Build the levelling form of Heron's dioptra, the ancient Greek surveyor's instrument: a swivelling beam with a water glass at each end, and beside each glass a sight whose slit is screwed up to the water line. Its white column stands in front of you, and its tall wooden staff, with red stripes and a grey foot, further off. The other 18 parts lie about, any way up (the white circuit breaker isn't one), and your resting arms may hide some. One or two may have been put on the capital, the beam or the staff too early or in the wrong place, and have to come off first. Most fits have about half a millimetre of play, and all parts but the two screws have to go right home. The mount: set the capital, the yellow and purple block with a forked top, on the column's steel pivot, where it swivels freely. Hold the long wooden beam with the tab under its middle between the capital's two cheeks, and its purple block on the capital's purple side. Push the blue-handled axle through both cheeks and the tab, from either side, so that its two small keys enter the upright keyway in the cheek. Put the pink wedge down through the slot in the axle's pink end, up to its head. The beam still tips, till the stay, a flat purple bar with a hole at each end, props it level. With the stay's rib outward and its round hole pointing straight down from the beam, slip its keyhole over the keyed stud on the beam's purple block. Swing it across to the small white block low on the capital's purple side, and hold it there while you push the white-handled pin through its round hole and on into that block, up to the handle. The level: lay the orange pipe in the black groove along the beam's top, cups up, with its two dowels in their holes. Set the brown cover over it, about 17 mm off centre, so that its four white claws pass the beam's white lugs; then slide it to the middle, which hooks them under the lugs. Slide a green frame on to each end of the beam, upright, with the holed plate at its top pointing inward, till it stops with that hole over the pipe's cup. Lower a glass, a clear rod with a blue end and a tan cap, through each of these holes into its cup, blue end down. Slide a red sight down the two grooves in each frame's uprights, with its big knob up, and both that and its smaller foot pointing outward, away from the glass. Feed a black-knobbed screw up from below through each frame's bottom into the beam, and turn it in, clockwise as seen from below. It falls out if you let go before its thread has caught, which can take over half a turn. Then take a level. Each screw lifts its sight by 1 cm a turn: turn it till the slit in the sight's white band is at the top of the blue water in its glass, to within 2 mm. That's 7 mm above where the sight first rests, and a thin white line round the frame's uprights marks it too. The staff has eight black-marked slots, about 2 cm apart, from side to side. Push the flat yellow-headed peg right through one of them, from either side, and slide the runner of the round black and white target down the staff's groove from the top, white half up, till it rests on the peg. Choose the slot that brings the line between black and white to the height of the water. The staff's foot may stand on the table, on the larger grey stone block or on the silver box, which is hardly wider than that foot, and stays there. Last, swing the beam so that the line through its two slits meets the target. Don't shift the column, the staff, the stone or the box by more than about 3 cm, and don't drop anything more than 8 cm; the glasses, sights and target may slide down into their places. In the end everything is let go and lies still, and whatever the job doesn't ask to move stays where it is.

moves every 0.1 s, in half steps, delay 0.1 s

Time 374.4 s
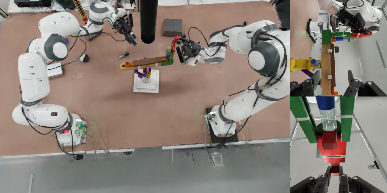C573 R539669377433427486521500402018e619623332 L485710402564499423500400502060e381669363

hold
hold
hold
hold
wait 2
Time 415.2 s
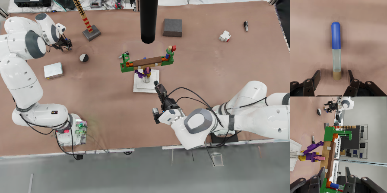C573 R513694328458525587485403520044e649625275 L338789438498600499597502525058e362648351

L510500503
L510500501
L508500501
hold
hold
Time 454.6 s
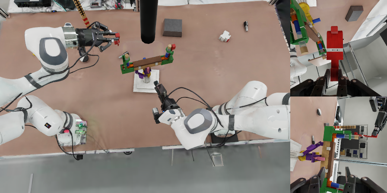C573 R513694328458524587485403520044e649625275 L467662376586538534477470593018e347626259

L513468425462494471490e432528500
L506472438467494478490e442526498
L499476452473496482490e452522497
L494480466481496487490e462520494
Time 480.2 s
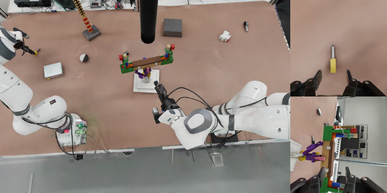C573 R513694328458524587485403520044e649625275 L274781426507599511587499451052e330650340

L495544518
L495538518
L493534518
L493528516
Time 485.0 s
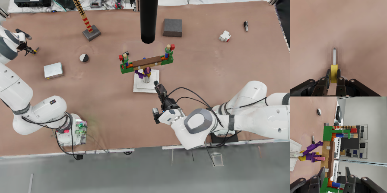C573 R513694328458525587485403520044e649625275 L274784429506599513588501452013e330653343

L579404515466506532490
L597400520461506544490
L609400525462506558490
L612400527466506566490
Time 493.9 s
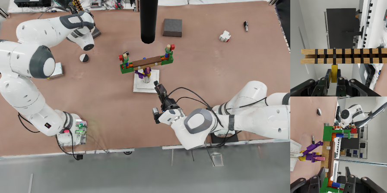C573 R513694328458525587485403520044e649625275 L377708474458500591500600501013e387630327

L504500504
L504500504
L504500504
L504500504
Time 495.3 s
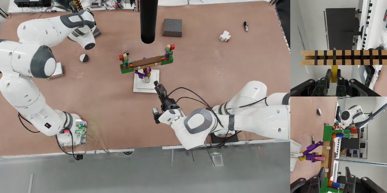C573 R513694328458525587485403520044e649625275 L378708474457500590500600500017e388630327

L496500498502500500516
L488502493
L487500491
L489498491
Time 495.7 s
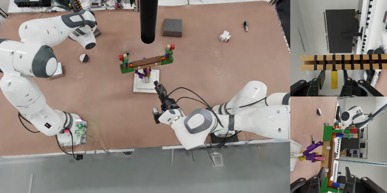C573 R513694328458525587485403520044e649625275 L379709475458500591500600500038e388631328

L491496491
L493496490
L495496490
L497496490
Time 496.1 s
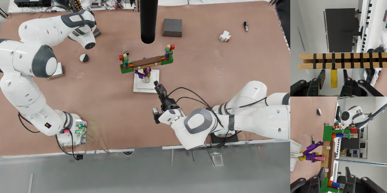C573 R513694328458525587485403520044e649625275 L378709475457500590500600500038e388631328

L499496492
L501496492
L502494494
L504494494
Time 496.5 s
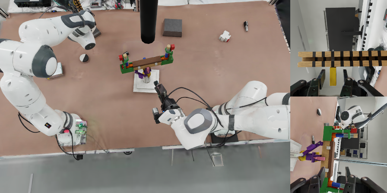C573 R513694328458525587485403520044e649625275 L377709475456500590500600500038e388631328

L504492496
L504494498
L504496498
L504500500
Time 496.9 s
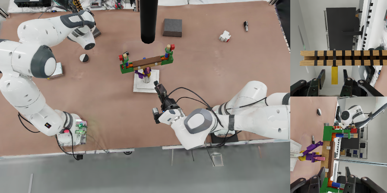C573 R513694328458525587485403520044e649625275 L377708474457500590501600500038e388630327

hold
hold
hold
hold
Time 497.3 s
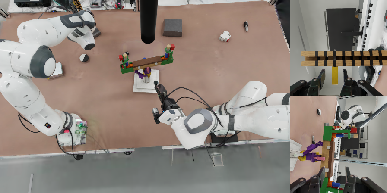C573 R513694328458525587485403520044e649625275 L377708474457500590500600500038e388630327

hold
L502500496500500500540
L505500490500500500540
L512504473498500500540
L519506455496500502532
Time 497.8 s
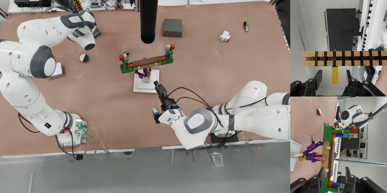C573 R513694328458525587485403520044e649625275 L378709473457500590500600500057e388630326

L520518435486500501520
L519528421478500503508
L510550412459500507500
L500572408443500510500
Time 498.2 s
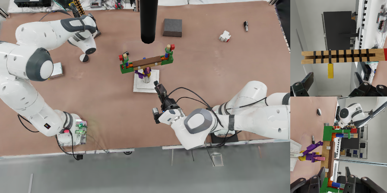C573 R513694328458525587485403520044e649625275 L381713466459504591498600495084e386628323

L492590407429502511500
L488598409423504511500
L482604413419504513500
L477606416419504513500
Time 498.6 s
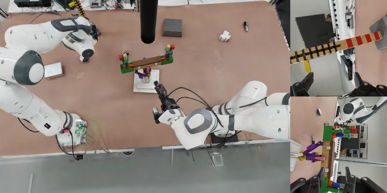C573 R513694328458525587485403520044e649625275 L382727453460532586491592462084e382624318

L481608419419506513500
L485610421419508511500
L487610423419508511500
L489612427421508511500
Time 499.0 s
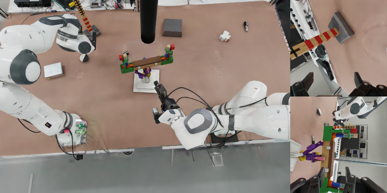C573 R513694328458525587485403520044e649625275 L378744438458562566484567427084e379624318

L492618431421510511500
L498624434421510509500
L500620442427510509500
L497610450433508510500
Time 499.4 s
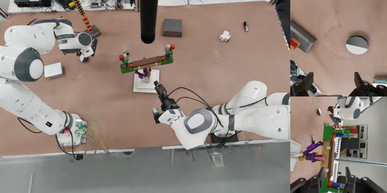C573 R513694328458525587485403520044e649625275 L376761424455581537477530407084e381626321

L502582474449506507500
L506560494464504504500
L509536513480502501500
L509520519488500497500
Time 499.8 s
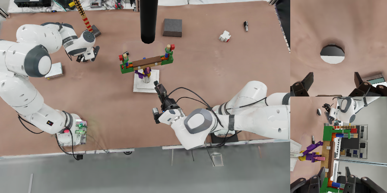C573 R513694328458525587485403520044e649625275 L374772416451586518473504404084e384629327

L509510523494498496500
L509506523494498496500
L509506521496498496500
L511508521
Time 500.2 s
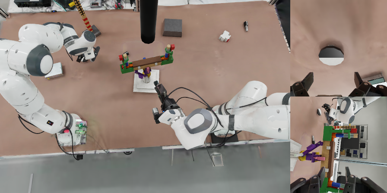C573 R513694328458525587485403520044e649625275 L375773416451586515473502404084e385631329

L509508519
L505510512
L501508508
L502504502
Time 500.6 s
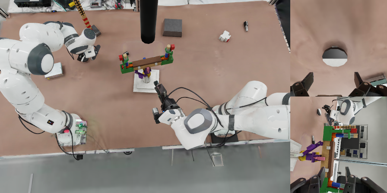C573 R513694328458525587485403520044e649625275 L375774418452587514473501404084e385632330

hold
L500496498
L500496498
L498496498
L498496498
L498496498
L498496498
L498496498
L498496498
L502500496
L504506496
L508518495
L512532493498502500500
L514546493
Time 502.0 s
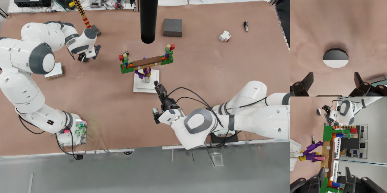C573 R513694328458525587485403520044e649625275 L376775419452587514473501404084e385632332

L512558495
L508562501
L501562508
L497556514
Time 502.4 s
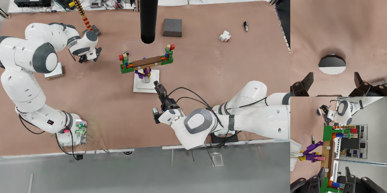C573 R513694328458525587485403520044e649625275 L376780416452587512472498404084e387634334

L491550519
L487542521506500500500
L487536521506502500500
L491530519506502500500
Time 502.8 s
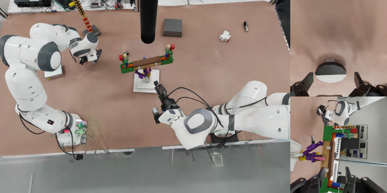C573 R513694328458525587485403520044e649625275 L375786416452587511473497404084e388637337

L493524520508502501500
L495520518508502501500
L497518516506502500500
L497516514506502500500
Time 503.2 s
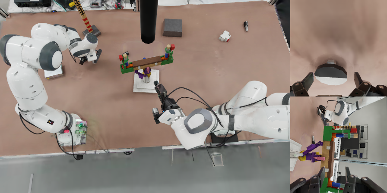C573 R513694328458525587485403520044e649625275 L375787417453587511473497404084e388638339

L497516514506502500500
L499514514506502500500
L497514512
L499510508
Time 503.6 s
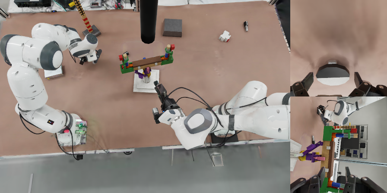C573 R513694328458525587485403520044e649625275 L374788418453587513472499404084e388639339

L500506506
hold
hold
L500496500
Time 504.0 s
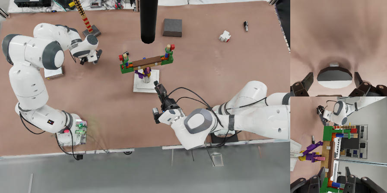C573 R513694328458525587485403520044e649625275 L374790419453587514472500404084e389640341

L500496498
L500496498
L500496498
L500496498
L500496496
L500496496
L500496496
L500496498500500500460
L500496496500500500460
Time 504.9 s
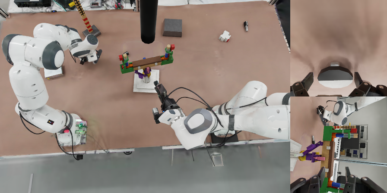C573 R513694328458525587485403520044e649625275 L374790419452587514472500404083e389640341

L500496496500500500460
L500496496500500500460
L500498496500500500460
L500498496500500500460
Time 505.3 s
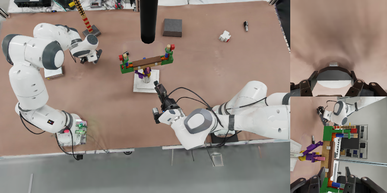C573 R513694328458525587485403520044e649625275 L374790419453587514472500404068e389640340

L500498496
L500498496
L500498496
L500498496
L500498496
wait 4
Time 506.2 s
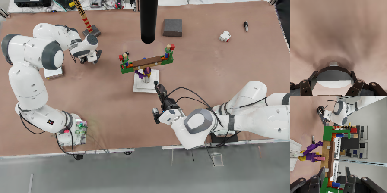C573 R513694328458525587485403520044e649625275 L374789419453587514472500404068e389640340

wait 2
L500494500
L500486500
L500464502
L500444504502500502490
L499414508501502508490
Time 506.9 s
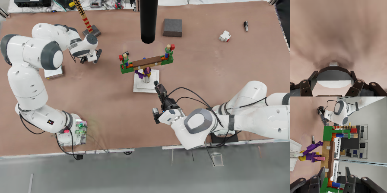C573 R513694328458525587485403520044e649625275 L375787419453587515472501404068e388638339

L499390510503504512490
L501368518507508518490
L502354524509510523490
L502346532512512529490
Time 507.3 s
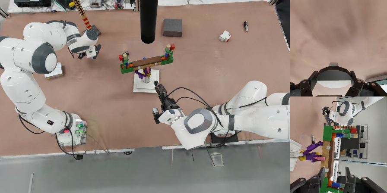C573 R513694328458525587485403520044e649625275 L375772423448583519471504404068e386633331

L504344538514512531490
L505344548518512535490
L506346559522510535490
L508348567524510540490
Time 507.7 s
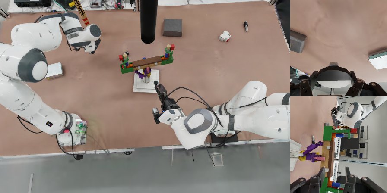C573 R513694328458525587485403520044e649625275 L375748428438572530463507407068e384626321

L511350571524512540490
L513352575525512544490
L517352577525512544490
L519354579527512546490
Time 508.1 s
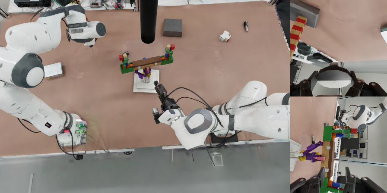C573 R513694328458525587485403520044e649625275 L376724437427553544455511412068e383624317

L521354582529514548490
L522358588531514552490
L524364592533514554490
L528378598534514556490
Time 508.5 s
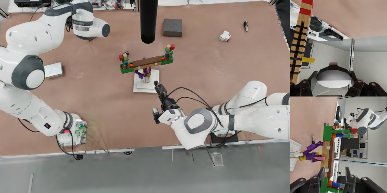C573 R513694328458525587485403520044e649625275 L377697450422521559442513420068e385625317

L529390606536514560490
L531410612538514565490
L530426618540514567490
L531456614538514563490
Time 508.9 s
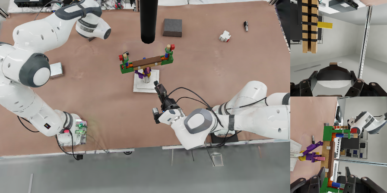C573 R513694328458525587485403520044e649625275 L380678463429484568430509429068e389628322

L529480610534512558490
L526508590527508546490
L523526574522504535490
L519532551515502523490
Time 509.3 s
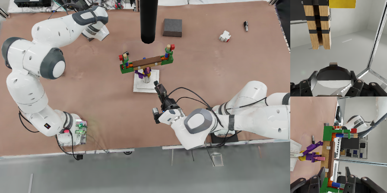C573 R513694328458525587485403520044e649625275 L382675474440459569424502435068e395635331

L514530537509500515490
L508520527505498510490
L505510520504496506490
L501506518502494504490
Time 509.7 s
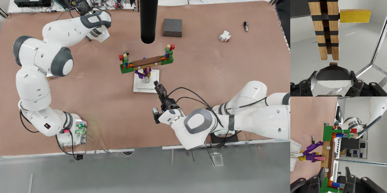C573 R513694328458525587485403520044e649625275 L384678477445452568422500437068e399641336

L501508518502494504490
L499512516500494504490
L499514516500494504490
L497514514500494504490
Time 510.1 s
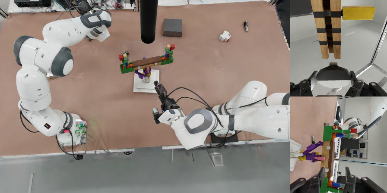C573 R513694328458525587485403520044e649625275 L385678478445452568422500437068e400641337

L497512512500494504490
L497508508
L498504502
hold
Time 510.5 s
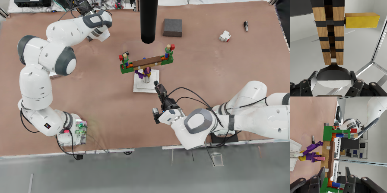C573 R513694328458525587485403520044e649625275 L385679480445450567423499436068e401644339

L496498496
L496498494
L498500494
L498500494
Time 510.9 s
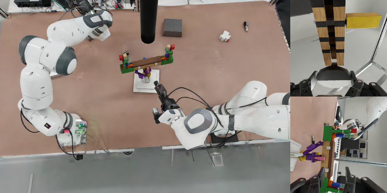C573 R513694328458525587485403520044e649625275 L384679480445450566424499435068e401645339

L500500494
L500498496
L498498496
L498498496
L498498496
L498498496
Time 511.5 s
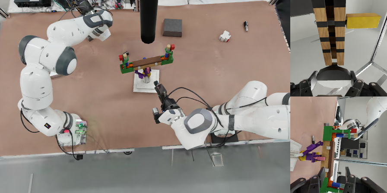C573 R513694328458525587485403520044e649625275 L385679480444450566424499435068e401645339

L498500496
L496502496
L496504496
L498504498
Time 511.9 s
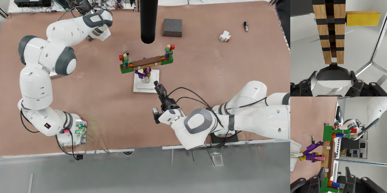C573 R513694328458525587485403520044e649625275 L385679479444450566424499435068e401644339

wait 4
L500502500
L500504500
L500506500
L500506500
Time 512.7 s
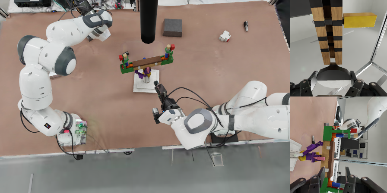C573 R513694328458525587485403520044e649625275 L384680479444451567424499435068e401644339

L500504500
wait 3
L500504502502502500490
L500506502
L500506502
L502504502
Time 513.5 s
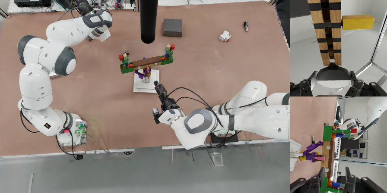C573 R513694328458525587485403520044e649625275 L384680479444451567424498435068e401644339

L502504502
L502502502
L502502502
L502502502
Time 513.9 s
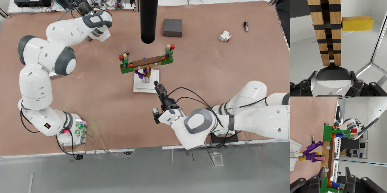C573 R513694328458525587485403520044e649625275 L384681479444451567424499435068e401644339

L504502502
L504500502
L504500502
L504500502
L504500502
L504500504
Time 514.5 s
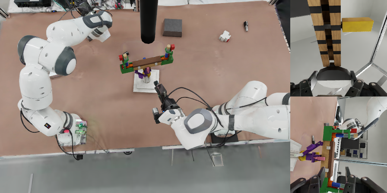C573 R513694328458525587485403520044e649625275 L384681479444451567424499435068e401644339

L504498504
L504496504
L502496504
L502496504
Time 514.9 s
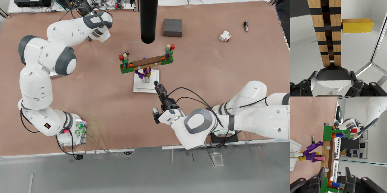C573 R513694328458525587485403520044e649625275 L384681479445450567423499436068e401644339

L502496504
L502496504500502500490
L502496504
hold
hold
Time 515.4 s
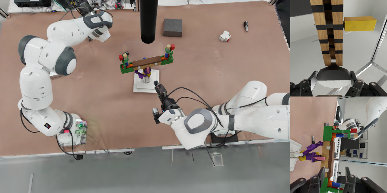C573 R513694328458525587485403520044e649625275 L385680479445450567423499436068e401644339

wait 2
L498504502
L498508502
L500510502
L500514502
L500516502
L500516502
L500516502
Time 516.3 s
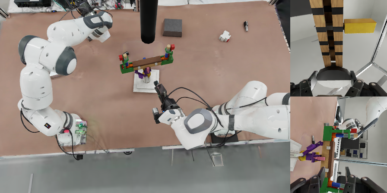C573 R513694328458525587485403520044e649625275 L384681479445450567423499436068e401645339

L500516500
L500516500
L498518500
L498520500
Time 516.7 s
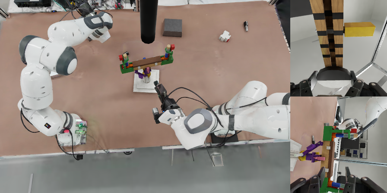C573 R513694328458525587485403520044e649625275 L385682479446450567423499437068e401645340

L498520500
L498520500
L498520500
L498520500
L498518500
L498514500
